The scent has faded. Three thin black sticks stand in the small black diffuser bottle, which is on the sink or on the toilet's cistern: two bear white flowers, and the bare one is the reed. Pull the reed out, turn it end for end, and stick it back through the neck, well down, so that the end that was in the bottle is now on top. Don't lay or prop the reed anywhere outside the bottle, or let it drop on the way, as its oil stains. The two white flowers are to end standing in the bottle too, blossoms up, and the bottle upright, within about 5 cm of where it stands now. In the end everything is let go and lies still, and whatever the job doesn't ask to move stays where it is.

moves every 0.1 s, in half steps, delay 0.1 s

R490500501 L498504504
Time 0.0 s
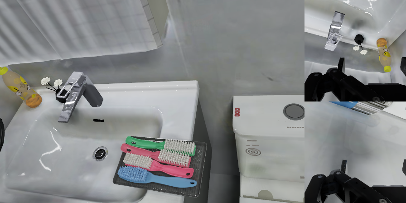C548 R625586361495588547401502487087e624576219 L356583353492587549401500484088e391543206

R480500502 L499506506502502500500
R454498503 L496514517
R440498504 L496520521504506500500
R430498505502502502495 L497522526504506500495
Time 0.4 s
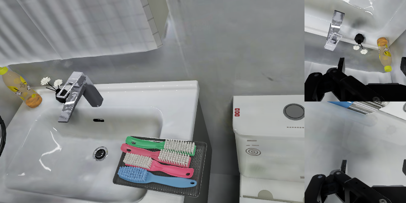C548 R619585361495588547401502487087e625576220 L355584355493586550401500485088e391542207

R430500507502502502495 L497522524504506498495
R430500505500502502494 L495520525504506500494
R430498505 L495522525504506500500
R430496505 L497522524504506500500
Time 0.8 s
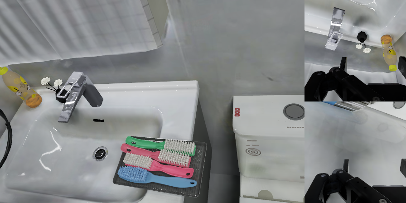C548 R605585362495588548401501488081e628573220 L354589359495585553401501490081e387538210

R430496505 L495522525504506500500
R430498505502502502500 L495520527504506500500
R430496505 L495522525504506500500
R430498505500500502494 L497522524504506500494
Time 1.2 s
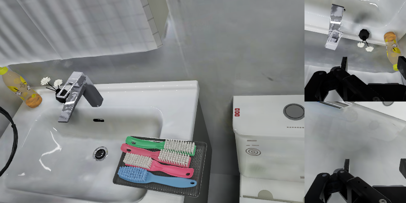C548 R591585363494587549401500488080e629567223 L353593364498584555400502494080e384534214

R428498506500500502494 L495522525504506500494
R428498508500502502493 L497522524504506500493
R430498505 L495522527504504500500
R430498503 L497522524504504500500
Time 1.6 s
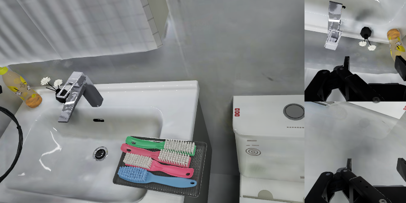C548 R577585364494587549401499489072e628560226 L352598369500582557400502498072e380531218

R430496505 L495522525504506500500
R428498504502500502500 L497520524504506498500
R430498505 L495520525504506498500
R430498505500502502494 L495520527504506500493
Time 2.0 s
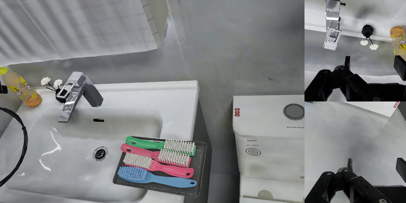C548 R563584365493587550401499489071e625552230 L351602373502581559400502501071e376527224

R430498505500502502494 L495522527504506500493
R430496507500500502493 L495522525504506500493
R432498505 L495520525504506500500
R430498505 L495520525504504500500
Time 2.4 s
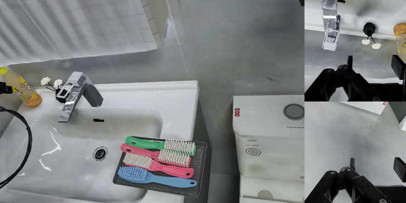C548 R549584366492586550401497489063e620546234 L350607378505579561400502505063e371524231

R428498506 L495522527504504500500
R428498508500502502500 L495522527504506500500
R430498505 L495522527504506500500
R430498505500502502494 L495520525504506500493
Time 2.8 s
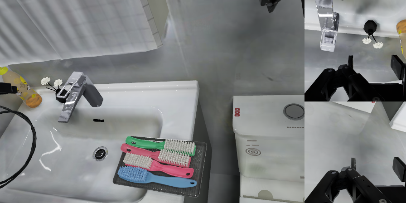C548 R535583366492586550401497490062e613540239 L349612382507578562400502509062e366522238

R430498505500500502494 L495522525504504500493
R430498507500500502494 L493520525504504500494
R430498505 L495520525502506502500
R428498506500502502500 L495520525502506500500
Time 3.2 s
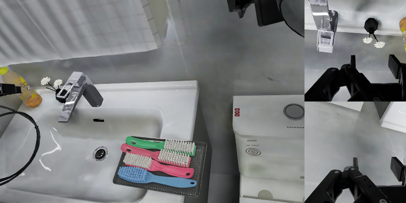C548 R521583367491586550401495490055e606536245 L348616387510576564401502513055e360521244

R428498506 L493520525504504500500
R430498507502500502495 L492520523504504500495
R430498505502500502495 L494520521502504502495
R432498505500500502494 L494518523502504502495
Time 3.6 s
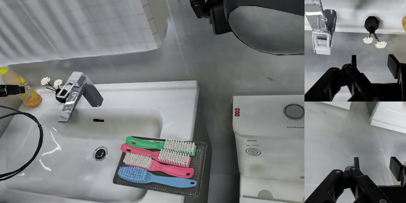C548 R506583368490586551401494490051e598533251 L347620391512575565401501516051e354522251

R430498505 L494518523504504500500
R430498507 L496520521
R430498505500502502500 L494518519502504500500
R430498503 L494516521504504502500
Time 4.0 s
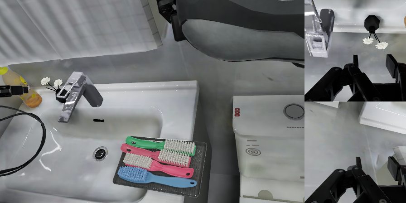C548 R492582369489585551401493490047e590532257 L346624395513574566402501519048e349523257

R430498503 L494516521504504500500
R430498505500500500494 L496518521504504500495
R430498505500500502494 L494516523502506500495
R430498503500500502493 L494518523502504500494
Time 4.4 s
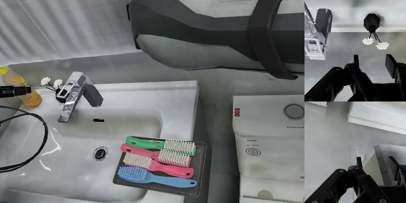C548 R478582369488585551401491490043e582533263 L345628399515573567402500522044e344525262

R430500503 L497518524504504500500
R430498505 L494520523504504502500
R430498505500502502500 L492522523504506500500
R430498501 L493520525504506500500
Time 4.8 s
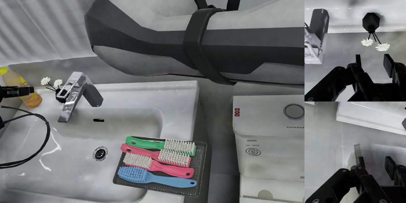C548 R464582370487585551401490490038e572536269 L344632403517572567403499525040e338528267

R430498501 L495520527504506500500
R430498503500500502494 L495522525504504502494
R428498506500500502494 L495522525504504502494
R430500501500500502494 L495522525504504500493
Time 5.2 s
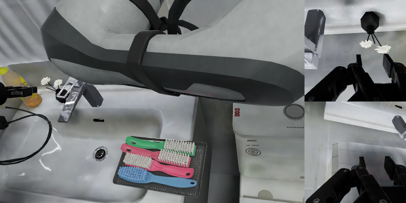C548 R450582371485584552401489490034e562542276 L343636407519570568404499529036e333533272

R430498501 L493522525504506500500
R458496502 L494512517
R464496502 L496510515
R462496498498500502500 L497512512502502502500
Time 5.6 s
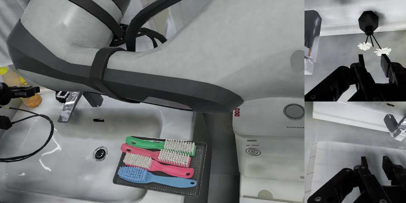C548 R439581372485584553401488490030e553550284 L342640411522569569405498531032e328537276

R454500499 L496514517
R474504505 L497508512
R480498500 L497506508502502500500
R481496496 L497506510
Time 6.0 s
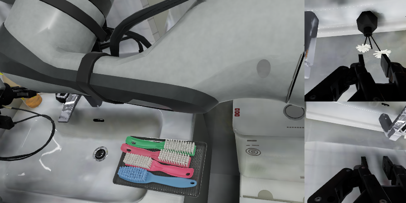C548 R432582372484584552401488490030e549554290 L341642413522569569405497532032e326539278

R478498500500500502500 L497510512
R480504504 L497506510500502500500
R482500498 L499504508
R488498497 L499504506502502500500
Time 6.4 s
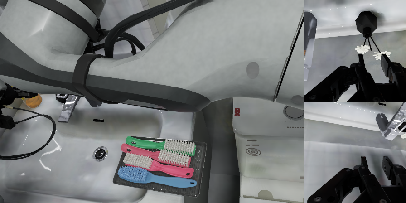C548 R428581372484583553401487490030e547557294 L341644415523568569406498533032e325541280

R488500503498500500495 L499506508502502502495
R486500501498500500495 L499508508502502500495
R488500497 L497504508
R494500499 L499500506
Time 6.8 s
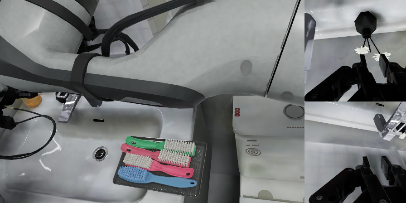C548 R426581372484584552401487490025e546559299 L341645416523568569406497534026e324542281

hold
hold
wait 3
L503510512502500498500
L505520524503498494500
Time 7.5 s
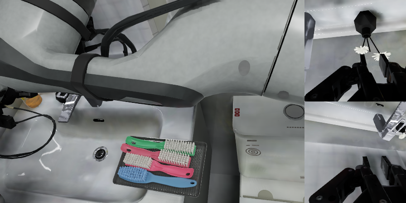C548 R425581372484584552401487491025e545561301 L341645416524568570406497535026e323543281

L505526532505498491500
L503524528505498491500
L500512516
L499510512
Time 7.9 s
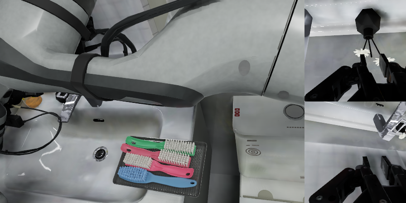C548 R425581372484584552401487491025e545560301 L342650421527565572406502533026e319550285

L503510512
L503514512
L503512510
L501512508
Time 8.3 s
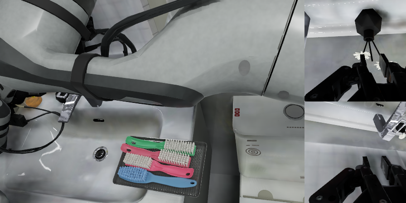C548 R425581372484584552401487491025e545560301 L342652423527564572406502533026e318552288

L501510510
L501508510
L501506506502498500474
L498504502502498500474
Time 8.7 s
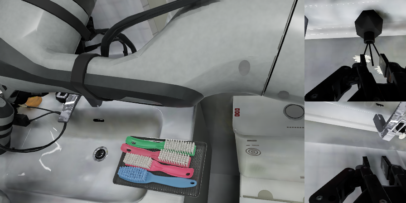C548 R425581372484584552401487491025e545560301 L343654425527564572406502533025e317554290

L500502500500500500477
L500500500500500502487
hold
hold
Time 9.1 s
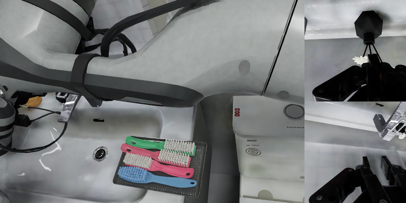C548 R425581372484584552401487491025e545560301 L343655425527564572406502533002e317555290

hold
hold
hold
hold
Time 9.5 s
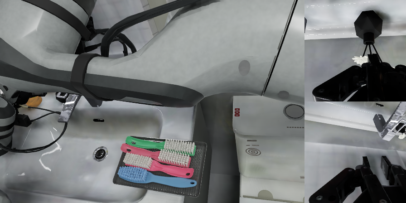C548 R425581372484584552401487491025e545560300 L343655425526564572406501533002e317555291

hold
hold
R496502500502496500500 L498490496
R494504503506492497500 L497480490
R486510503512484495500 L494456481
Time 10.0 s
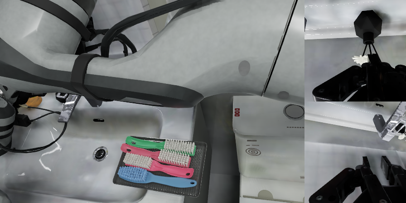C548 R425581372483584552401487489025e545560300 L343654425526564572405501533002e318553289

R483512506515478492500 L491442471
R481516506515476492500 L488434467
R483514508515476490500 L492434467500502498498
R481512508517474490500 L503436468499506492498
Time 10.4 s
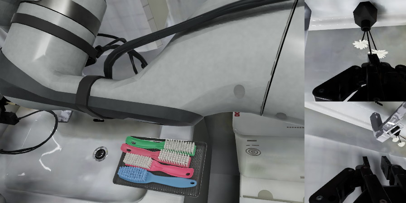C548 R422584372479580557404495472025e545561295 L340642420526564572405501532002e320546280

R479512508517474492500 L510438465499508488498
R481516506517476492500 L518442462500510484498
R483514506517476492500 L530444463502512482498
R481512506517476492500 L536446464502514480498
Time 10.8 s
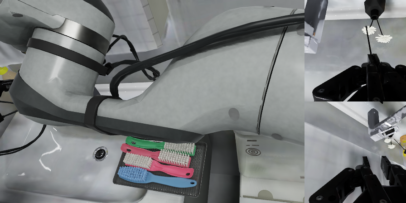C548 R417587373473574561411505454025e545562291 L343631413535562570408510537002e321543267

R481514508517476492500 L532444464502514480498
R481514508515474490500 L536446464502514482498
R481514506515474490500 L540448464502512482498
R481512506515476492500 L544454461500512482498
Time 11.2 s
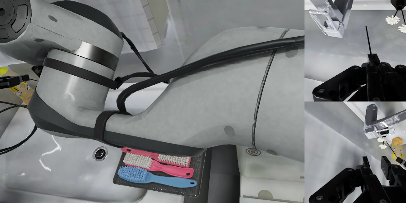C548 R413591374466570564422517440025e545563288 L351620405550556566414522546002e319547255

R480514504517476492500 L544452461500512482498
R478516504517474492500 L544454461502512482498
R479514506515474492500 L544456463502512482498
R481512508515474490500 L548460463502512482498
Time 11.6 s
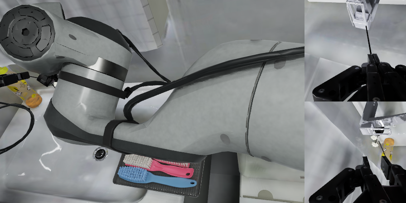C548 R409594375459565564436529429025e545564287 L360612398562549561422533553002e319551246

R481512506515474490500 L548460463502512484498
R478512504515476492500 L550464462502510484498
R479514506515474492500 L550466461502510484498
R481514506515476492500 L548468463502510484498
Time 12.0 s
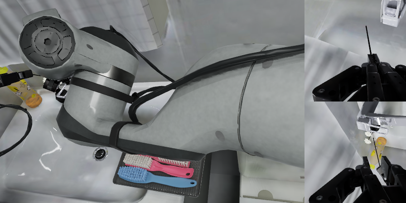C548 R405597375451561563452542423025e544565288 L371606390572541556431542559002e317557239

R483512506513478493500 L543470469503508486498
R486506503510484495500 L530478479501506492498
R488504501508488497500 L526482483501504494498
R490502505508488497500 L522482484501504494498
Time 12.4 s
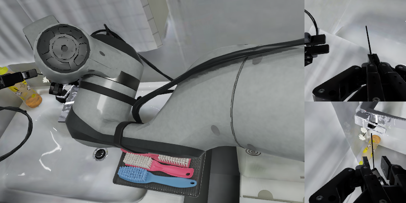C548 R402599376446558561465550421025e543566290 L380602385578535551438547562002e317561235

R490504503508490497500 L520482484503504492498
R492504505506492497500 L515486486501502494498
R494502503504494498500 L511488491502502496498
R494500501504494498500 L507490493
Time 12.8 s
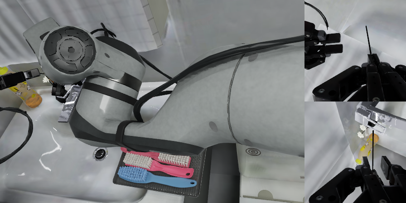C548 R400600376443557560471554421025e543566291 L384600382581532550441550564002e316563234

R494498503504494498500 L507488493502502496498
R494500503504494500500 L509488491
R494502505504494500500 L511488491504502496498
R496502504 L507490493
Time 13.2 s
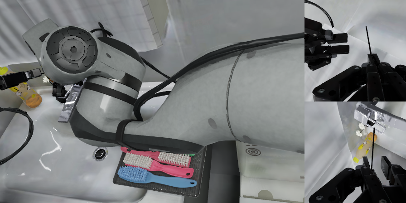C548 R399601376442556559475556421025e543566292 L386599380582530548443551564002e316564233

L502492496
L498494498
L496494500
L498494500
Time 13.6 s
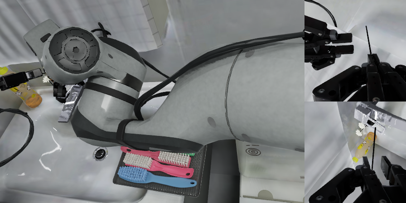C548 R399601377441556558476557421025e543567292 L387599380582529548444551565002e316565233

L498494500
L498494500
L498494500
L498494500
L498494500
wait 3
